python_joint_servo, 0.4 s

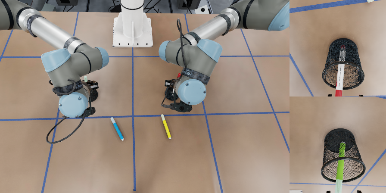R joints 48 -36 70 -142 136 7, 479 -238 151, -65 -19 -74, 20 -98 7, 45. L joints -48 -143 -75 -46 -138 -19, 488 212 157, -56 13 -82, -16 -99 -5, 44. Camera 849 -1 812, -41 7 -91, 5 100 5
right.servo_j([0.835, -0.635, 1.224, -2.470, 2.379, 0.120])
right.gripper.move(0.045)
left.servo_j([-0.837, -2.494, -1.304, -0.805, -2.412, -0.337])
left.gripper.move(0.044)

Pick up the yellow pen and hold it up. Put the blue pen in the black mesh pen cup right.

right.servo_j([0.835, -0.638, 1.226, -2.467, 2.375, 0.121])
right.gripper.move(0.044)
left.servo_j([-0.841, -2.489, -1.307, -0.808, -2.416, -0.340])
